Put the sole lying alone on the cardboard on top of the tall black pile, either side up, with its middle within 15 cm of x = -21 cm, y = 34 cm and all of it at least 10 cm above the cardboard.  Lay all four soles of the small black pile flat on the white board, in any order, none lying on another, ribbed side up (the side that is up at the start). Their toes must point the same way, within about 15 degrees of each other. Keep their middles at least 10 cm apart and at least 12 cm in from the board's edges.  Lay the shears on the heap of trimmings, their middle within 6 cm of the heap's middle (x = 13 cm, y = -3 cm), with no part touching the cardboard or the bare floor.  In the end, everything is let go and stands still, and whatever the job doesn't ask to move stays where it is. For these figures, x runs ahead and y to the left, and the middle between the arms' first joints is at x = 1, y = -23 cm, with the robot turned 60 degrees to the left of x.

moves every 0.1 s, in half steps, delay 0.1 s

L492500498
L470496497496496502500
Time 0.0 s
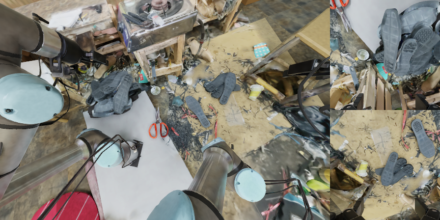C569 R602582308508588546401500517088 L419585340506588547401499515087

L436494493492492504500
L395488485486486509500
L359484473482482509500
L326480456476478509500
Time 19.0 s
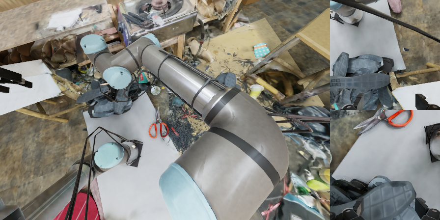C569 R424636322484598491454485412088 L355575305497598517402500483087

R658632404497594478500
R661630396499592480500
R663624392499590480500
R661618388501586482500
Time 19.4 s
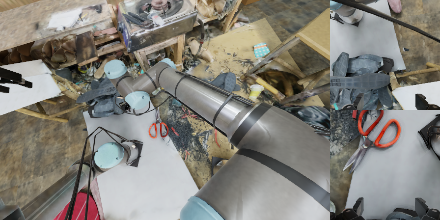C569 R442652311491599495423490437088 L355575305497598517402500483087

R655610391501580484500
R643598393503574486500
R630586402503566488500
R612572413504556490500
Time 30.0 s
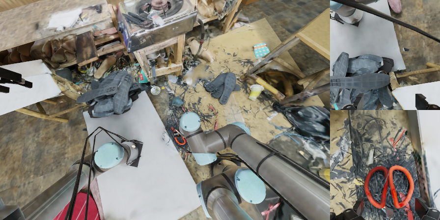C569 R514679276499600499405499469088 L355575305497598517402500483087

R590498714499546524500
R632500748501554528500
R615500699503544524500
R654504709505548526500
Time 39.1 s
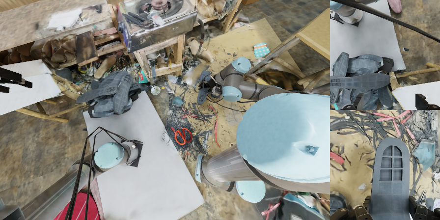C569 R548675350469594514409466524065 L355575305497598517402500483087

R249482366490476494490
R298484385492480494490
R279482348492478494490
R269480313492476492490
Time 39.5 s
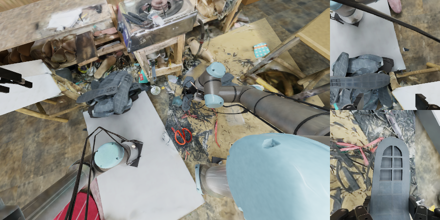C569 R520674337470595508406469517065 L355575305497598517402500483087

R316484342494480494490
R307484305494476492490
R365488352496482494490
R353486309496480492490
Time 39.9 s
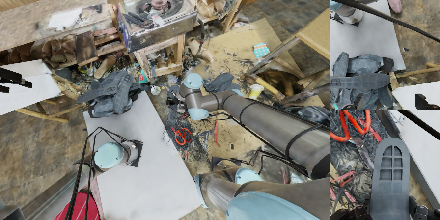C569 R495672317472596502404472509065 L355575305497598517402500483087

R349484267498476492490
R379486305498480492490
R381486267498478492490
R394486241500476492490
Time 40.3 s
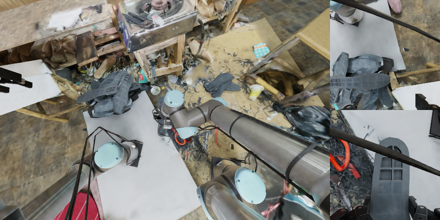C569 R478670293475597498403475501065 L355575305497598517402500483087

R420488288500480494490
R433488261500478494490
R450488244502476494490
R466490295502482494490
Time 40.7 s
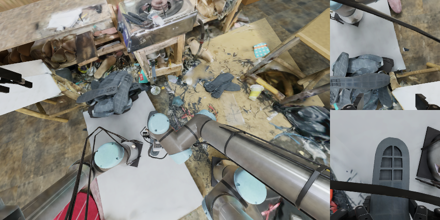C569 R467669265479598496403478492065 L355575305497598517402500483087

R479490277502480494490
R497490270502478494490
R512490255502478496490
R528490252504476496490
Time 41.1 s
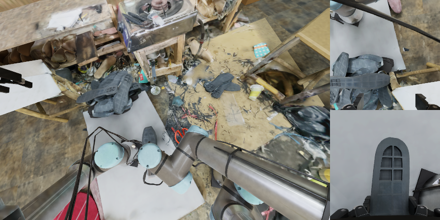C569 R464668238482598494403481484065 L355575305497598517402500483087

R543492266504478496490
R552492287504480498490
R555494317504482498490
R555494349502484500490
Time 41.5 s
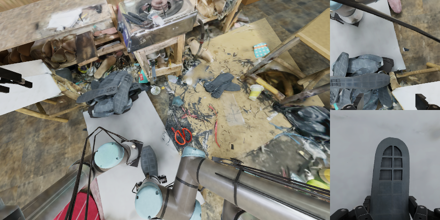C569 R468667209484599494405483475065 L355575305497598517402500483087

R549496384502488500490
R536496418502490500490
R524496449
R515498471
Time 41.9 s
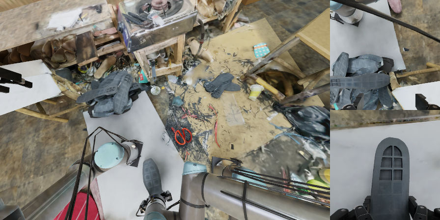C569 R473667194485599494406484469065 L355575305497598517402500483087

R507498486
R504498492
R502498496
hold
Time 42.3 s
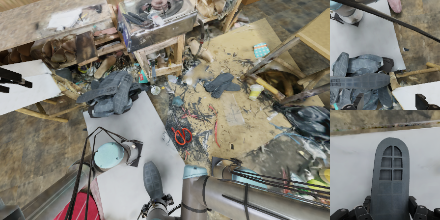C569 R475667191485599494407484468065 L355575305497598517402500483087

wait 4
R488500497
R453502488500498500490
R407508472500494500490
R354522451500490498490
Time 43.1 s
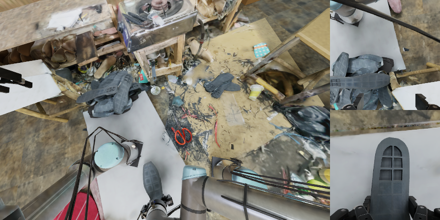C569 R473666190485599494407484467065 L355575305497598517402500483087

R314542427500488498490
R291566404502486498490
R293588390502484498490
R315596391502486498490
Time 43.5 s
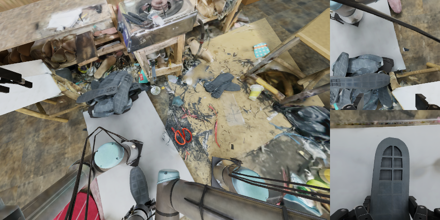C569 R453670183486599494408485463065 L355575305497598517402500483087

R357588407502488500490
R405564434500492500490
R444542461
R471524479
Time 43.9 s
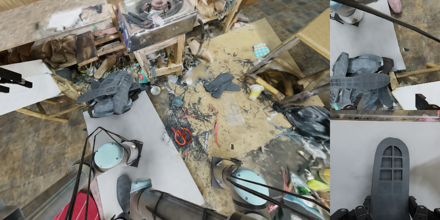C569 R435680172487599494410485458065 L355575305497598517402500483087

R485512489
R494506494
R498504496
R500500500
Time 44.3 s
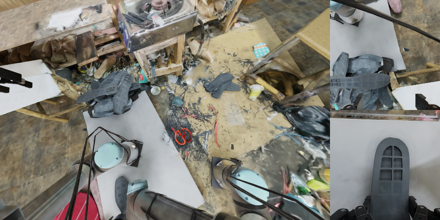C569 R432682170487599494411485458065 L355575305497598517402500483087

hold
hold
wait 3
R502498502502500500523
R500500502502500500523
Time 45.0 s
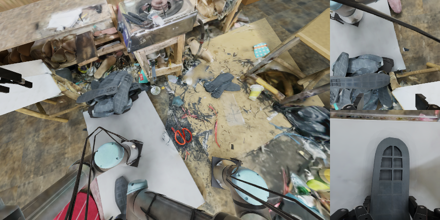C569 R432682169487599493411485458065 L355575305497598517402500483087

R500488500500500500523
R500478500500500500523
R500450498500500500519
R498426498
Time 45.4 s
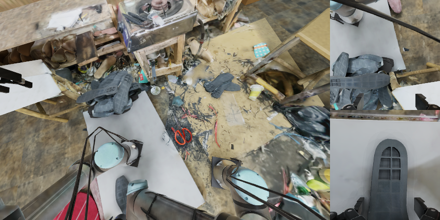C569 R432681170487599494411485458087 L355575305497598517402500483087

R519410519
R542404542
R563402563
R580404578
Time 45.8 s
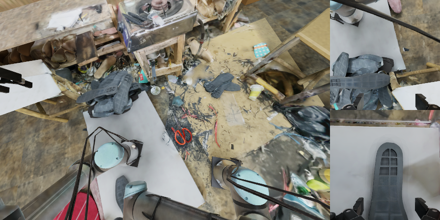C569 R434671172487599494411485458088 L355575305497598517402500483087

R588404584
R592406588
R592406590
R594406590
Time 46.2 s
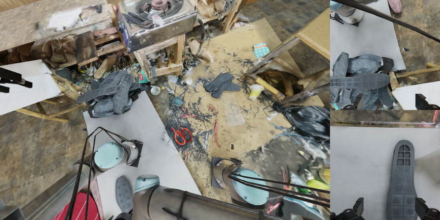C569 R444659182487599494411485458088 L355575305497598517402500483087

R594406590
R594406590
R594406590
R594406590
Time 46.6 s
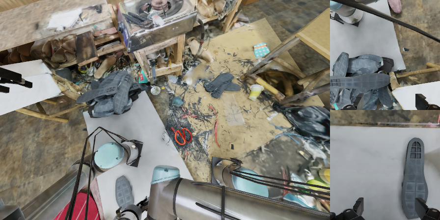C569 R456647193487599494411485458088 L355575305497598517402500483087

R571430567
R548454544
R527474523
R513488511
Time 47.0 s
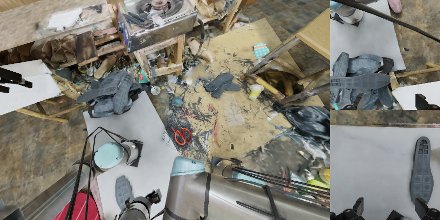C569 R465638202487599494411485458088 L355575305497598517402500483087

R506496504
R502498502
hold
hold
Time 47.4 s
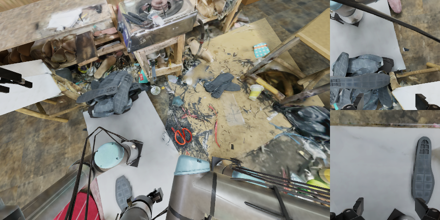C569 R466637203487599494411485458088 L355575305497598517402500483087

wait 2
R494502506500502500500
R485502531500506498500
R473504569502514496500
R458506618502522494500
R450512671504532492500
